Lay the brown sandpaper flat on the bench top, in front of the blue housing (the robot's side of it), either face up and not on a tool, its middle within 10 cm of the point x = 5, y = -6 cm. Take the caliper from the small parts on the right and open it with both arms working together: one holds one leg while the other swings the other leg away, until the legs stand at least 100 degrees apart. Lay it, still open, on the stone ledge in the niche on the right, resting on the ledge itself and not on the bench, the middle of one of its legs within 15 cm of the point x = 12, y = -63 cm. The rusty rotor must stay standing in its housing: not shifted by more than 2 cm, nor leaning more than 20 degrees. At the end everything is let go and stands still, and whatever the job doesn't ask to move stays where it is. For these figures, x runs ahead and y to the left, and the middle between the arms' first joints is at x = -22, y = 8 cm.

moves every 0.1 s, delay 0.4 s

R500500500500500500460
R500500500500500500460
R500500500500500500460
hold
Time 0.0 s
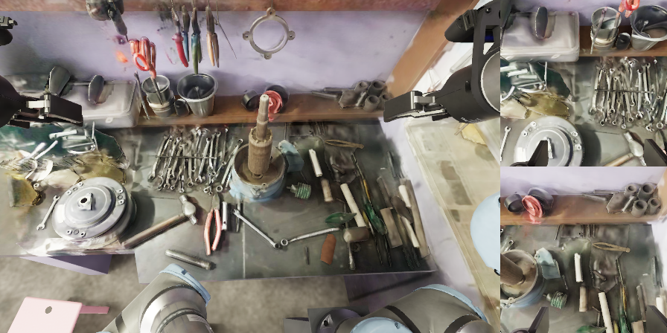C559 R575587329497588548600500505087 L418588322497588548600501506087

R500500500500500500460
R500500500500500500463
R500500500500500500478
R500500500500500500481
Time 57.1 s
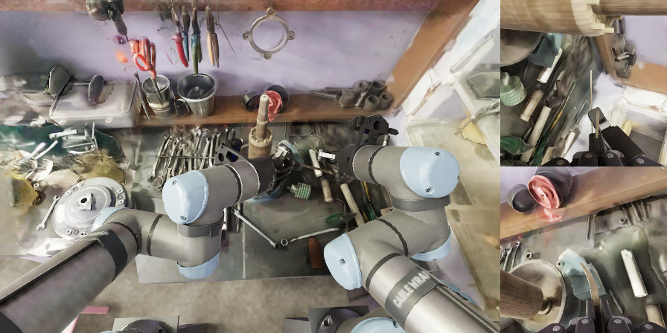C559 R554644343479578558595530495009 L532630329569550552529415544002

R510501498495515492491
R509501498496514493491
R508500498496513493491
R508500497496512494491
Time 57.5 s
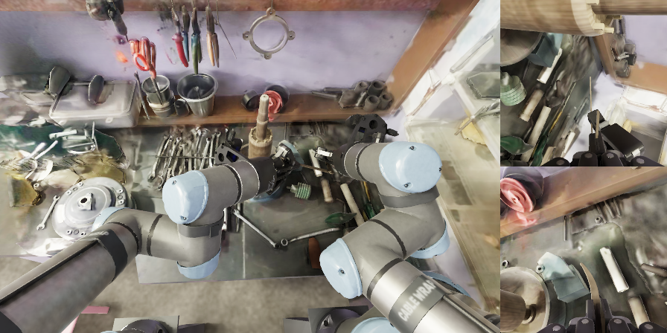C559 R557644343493582556595522480009 L532630329569550552529415544002

R507500497497511494491
R506500498497510495491
R506500498497509495491
R505500498497508496491
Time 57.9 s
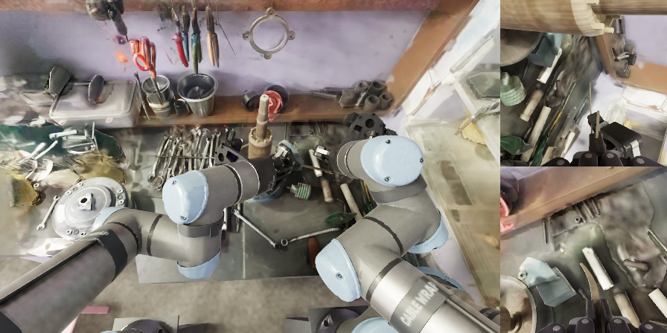C559 R559645342503584554594516469009 L532630329569550552529415544002

R504500499498506497491
R504500499498506497491
R504500499498506497491
R504500498498506496491
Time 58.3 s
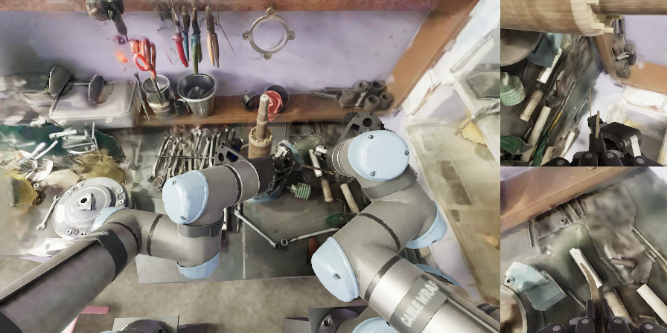C559 R561645342513585550591510460009 L532630329569550552529415544002

R504500498498507496491
R504500498498507496491
R504500498498507496491
R504500498498507496491
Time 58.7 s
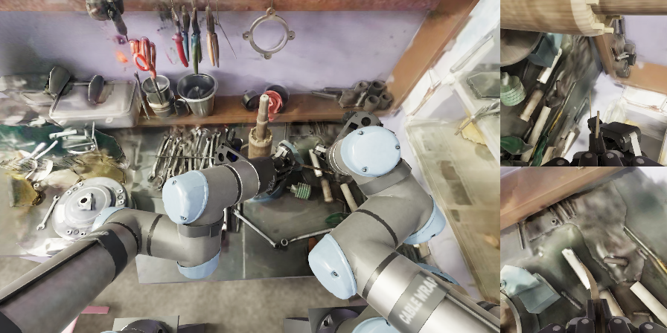C559 R562645341518586548589507455009 L532630329569550552529415544002

R504500498498507496491
R503500499498505497491
R502500499499503498491
hold
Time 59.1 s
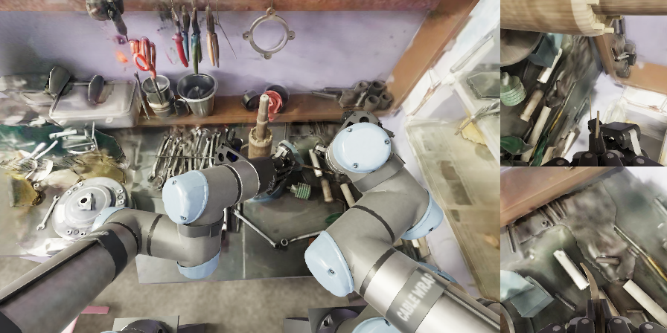C559 R563645341523586545586503449009 L532630329569550552529415544002

hold
hold
hold
L500500500500500500526
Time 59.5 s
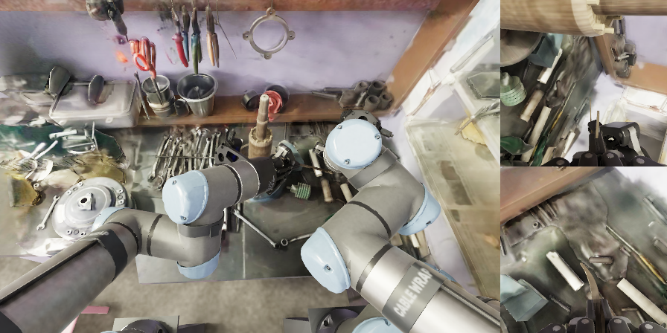C559 R564645340527586543584501446009 L532630329569550552529415544002

L500500500500500500526
L500500500500500500526
L500500500500500500526
L500500500500500500514
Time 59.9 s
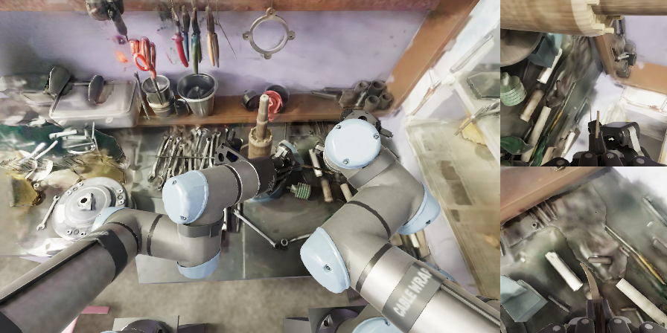C559 R564645340528586543584500445009 L532630329569550552529415544002

hold
hold
hold
hold
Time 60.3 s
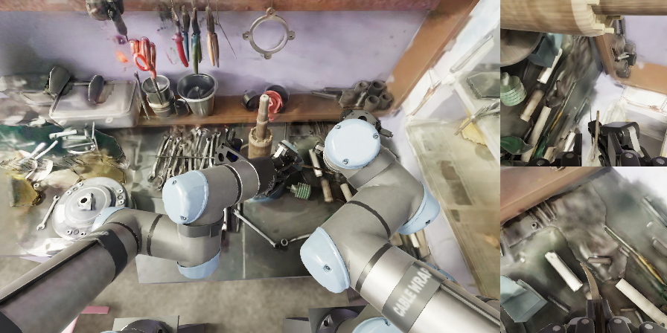C559 R564645340528586543584500445009 L532630329569550552529415544028

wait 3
L491494493
L482487487
L471470482
L463455480
L459438483
L457426487
L468439491
L478456494
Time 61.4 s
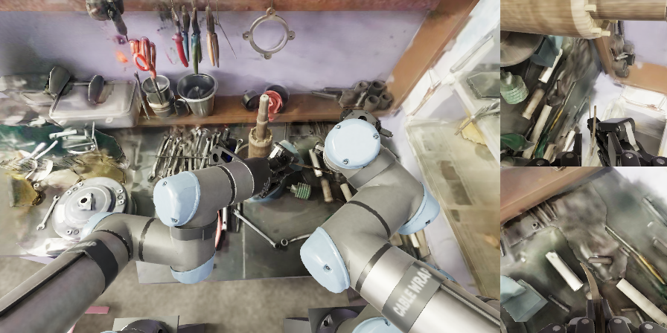C559 R564645340528586543584500445009 L529627327569550552529415544028

L488475496
L494487498
L497494499
L498497500
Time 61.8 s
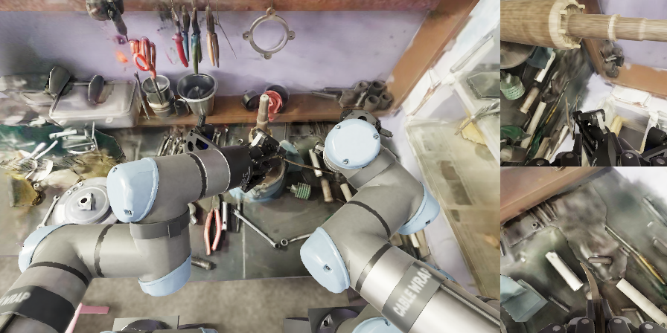C559 R564645340528586543584500445009 L519612324569550552529415544028

hold
hold
hold
hold
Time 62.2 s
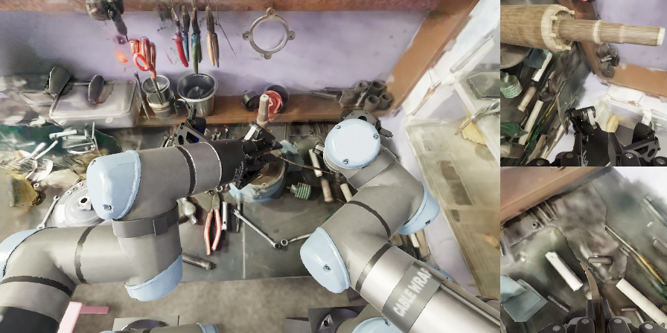C559 R564645340528586543584500445009 L517607323569550552529415544028

hold
R502500500499502500491
R507501499499505499491
R516503499498510498491
R526505497498517497491
R538507495497524495491
